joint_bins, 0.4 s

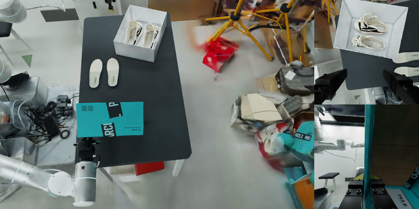R joints -70 100 -15 73 -22 -20 -24, 612 -427 224, -1 100 3, 100 1 0, 7. L joints 105 84 -5 97 78 -3 -95, 733 398 295, 0 5 -100, -14 -99 -5, 84. Camera 937 -920 1392, 3 46 -89, 100 -7 0

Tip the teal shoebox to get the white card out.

151 127 124 112 151 104 129 0 128 128 128 128 128 128 128 255
